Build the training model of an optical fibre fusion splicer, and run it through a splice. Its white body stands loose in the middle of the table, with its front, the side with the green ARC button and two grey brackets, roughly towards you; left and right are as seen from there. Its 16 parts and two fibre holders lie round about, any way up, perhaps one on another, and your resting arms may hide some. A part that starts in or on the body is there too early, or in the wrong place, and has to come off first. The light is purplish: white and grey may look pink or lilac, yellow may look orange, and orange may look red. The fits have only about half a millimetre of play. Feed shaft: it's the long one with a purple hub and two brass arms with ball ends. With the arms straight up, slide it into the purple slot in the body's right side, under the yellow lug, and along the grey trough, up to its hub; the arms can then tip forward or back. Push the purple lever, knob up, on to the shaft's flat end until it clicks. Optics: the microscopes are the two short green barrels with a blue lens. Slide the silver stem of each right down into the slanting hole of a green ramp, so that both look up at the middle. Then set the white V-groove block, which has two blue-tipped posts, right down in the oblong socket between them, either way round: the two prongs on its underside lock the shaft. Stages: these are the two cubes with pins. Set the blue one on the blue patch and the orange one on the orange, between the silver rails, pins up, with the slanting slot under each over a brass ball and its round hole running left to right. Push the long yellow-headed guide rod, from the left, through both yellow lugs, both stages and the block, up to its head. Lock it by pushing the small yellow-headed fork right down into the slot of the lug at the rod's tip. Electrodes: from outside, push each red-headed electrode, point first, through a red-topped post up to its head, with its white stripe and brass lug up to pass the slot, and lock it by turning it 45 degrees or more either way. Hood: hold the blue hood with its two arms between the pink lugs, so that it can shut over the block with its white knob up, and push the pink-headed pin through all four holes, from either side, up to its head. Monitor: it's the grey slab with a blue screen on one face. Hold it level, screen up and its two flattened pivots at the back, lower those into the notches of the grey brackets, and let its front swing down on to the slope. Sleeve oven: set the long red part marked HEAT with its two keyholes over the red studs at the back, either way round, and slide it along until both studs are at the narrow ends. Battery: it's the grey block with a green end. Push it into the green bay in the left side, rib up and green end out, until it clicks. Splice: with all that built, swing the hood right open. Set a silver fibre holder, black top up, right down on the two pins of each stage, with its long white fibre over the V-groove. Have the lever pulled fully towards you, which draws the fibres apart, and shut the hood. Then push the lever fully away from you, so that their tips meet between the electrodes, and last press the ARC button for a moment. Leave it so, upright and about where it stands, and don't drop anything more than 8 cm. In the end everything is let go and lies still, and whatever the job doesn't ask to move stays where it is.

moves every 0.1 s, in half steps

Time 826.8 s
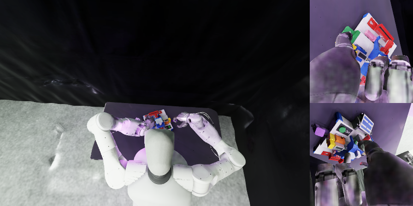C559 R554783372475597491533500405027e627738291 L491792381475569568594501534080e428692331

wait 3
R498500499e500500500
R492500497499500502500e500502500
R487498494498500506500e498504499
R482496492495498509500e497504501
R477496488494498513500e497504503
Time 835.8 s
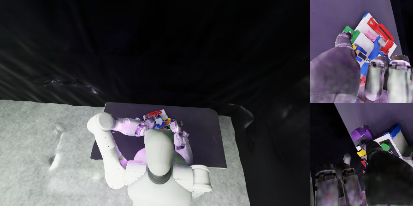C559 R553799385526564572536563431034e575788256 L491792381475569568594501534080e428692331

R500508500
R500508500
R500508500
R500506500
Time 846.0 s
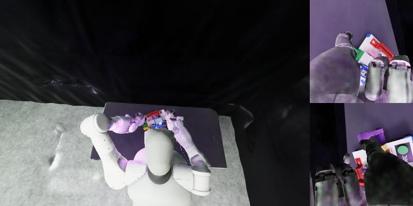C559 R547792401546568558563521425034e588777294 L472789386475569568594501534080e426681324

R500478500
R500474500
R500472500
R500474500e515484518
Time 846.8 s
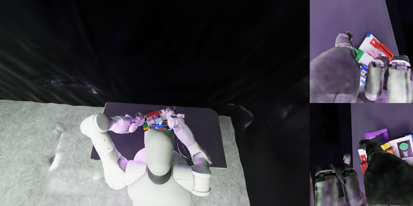C559 R547781401546568558563521425034e591773299 L472789386475569568594501534080e426681324

hold
hold
hold
Re503496503
R501496503501500496500e502496505
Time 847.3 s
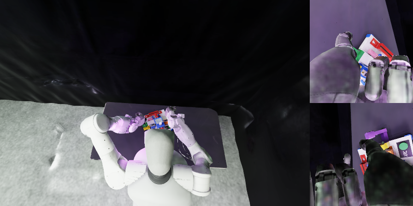C559 R547781401546568558563521425034e592773299 L472789386475569568594501534080e426681324

R504490508504500493500e500496506
R505486510507500492500e501496504
R506480513510500489500e502494507
R508476513513500486500e504494508
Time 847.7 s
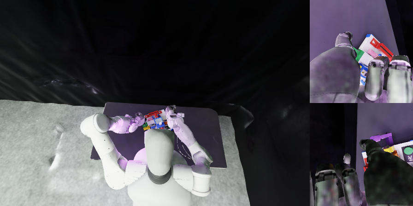C559 R548777403551560561565520426034e592772300 L472789386475569568594501534080e426681324

R507470515517500482500e504492508
R507464517517500481500e502490511
R508458520520500479500e502490511
R506454519521498475500e504488512
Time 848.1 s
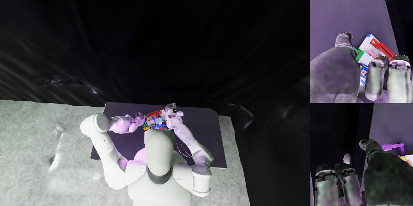C559 R550769407559542569568520429034e593770303 L472789386475569568594501534080e426681324

R504448518524498472500e506486513
R504442518527498471500e506486515
R501436517527498469500e506486515
R495430513530500468500e505484516
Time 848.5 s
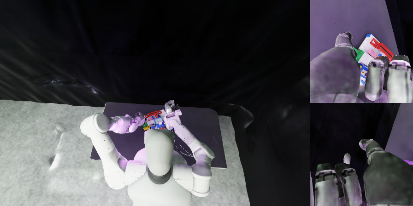C559 R551758410564518575572518433034e594767305 L472789386475569568594501534080e426681324

R492426510531498464500e505482516
R488422504532498462500e507482515
R483418501534498463500e507480515
R476416496537496460500e507478515
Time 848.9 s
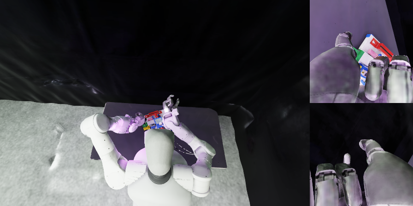C559 R547738411562475574578512439034e596762309 L472789386475569568594501534080e426681324

R470416490538496458500e509478516
R463418483538496458500e507476515
R456420474540496457500e507476515
R450424468541498455500e507474515
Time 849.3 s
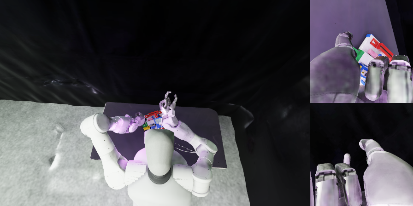C559 R538720406545436562582503443034e597757312 L472789386475569568594501534080e426681324

R445430464541498453500e507474515
R440436458541498453500e508472513
R435446450542498451500e510472514
R430456445543496449500e511472512
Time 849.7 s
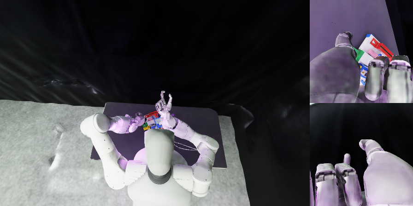C559 R525707396514408537582490444034e599751315 L472789386475569568594501534080e426681324

R429468442545496450500e511470512
R430480440545498450500e509470511
R428492438545500450500e509470511
R429506436545500450500e509468511
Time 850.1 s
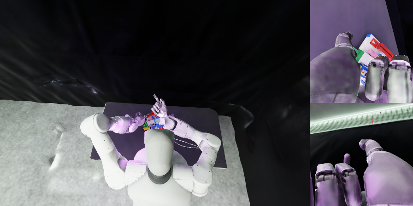C559 R508703382476403503577480439034e601745318 L472789386475569568594501534081e426681324

R433520437545498450500e509468510
R438532441546500450500e510468508
R445544443546500450500e509468505
R452554448546500450500e511468504
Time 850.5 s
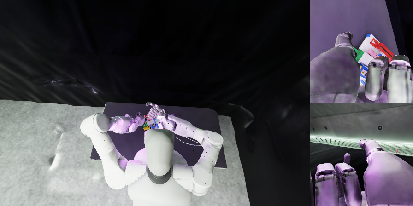C559 R495711368442424471568475431034e603738319 L472789386475569568594501534081e426681324

R459566454546500450500e509468503
R467574461546500452500e509468503
R477578467546502452500e510468501
R488584475546502452500e511468499
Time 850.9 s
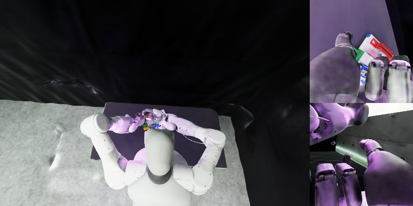C559 R488728359421464450559478422034e605731320 L472789386475569568594501534081e426681324

R498586482547500455500e508470501
R506586489546498457500e508470501
R515588494544498458500e509470499
R523588501543500460500e510472497
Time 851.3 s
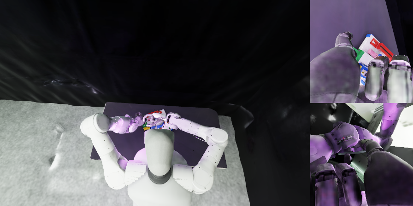C559 R490748356417511444554488417034e607725320 L472789386475569568594501534081e426681324

R531582508543500460500e508472496
R537578515543498462500e508472496
R542574519542496464500e506474496
R547568522539496465500e508474496
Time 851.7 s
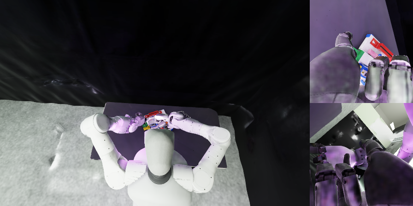C559 R499766359428551453555499416034e608719319 L472789386475569568594501534081e426681324

R552562526537496466500e508474494
R556556528537496466500e508476494
R558550528536494468500e507478492
R557542530533494471500e506480494
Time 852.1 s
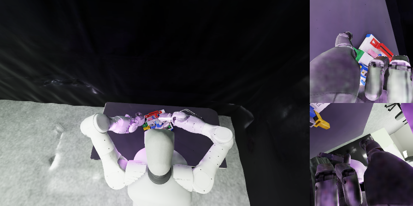C559 R511778365446578468559508420034e610714318 L472789386475569568594501534081e426681324

R557538532532494473500e506480494
R555532529530494474500e504480493
R554526529527494476500e504482493
R554522529525494477500e504484493
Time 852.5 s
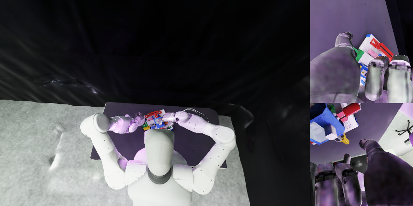C559 R523786371464592484565513425034e611710316 L472789386475569568594501534081e426681324

R550520526522494478500e504486493
R547516524521494482500e504486493
R543512523520494484500e504486495
R539508522518494485500e504488495
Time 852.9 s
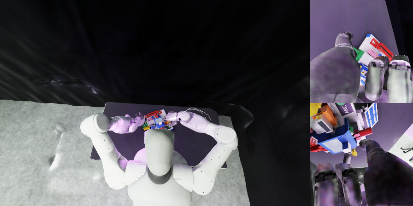C559 R532789376477597496570514430034e612707315 L472789386475569568594501534081e426681324

R534506518515494486500e504490495
R529504514513496487500e503492497
R523504512510498491500e501494496
R520504511506498494500e501496498
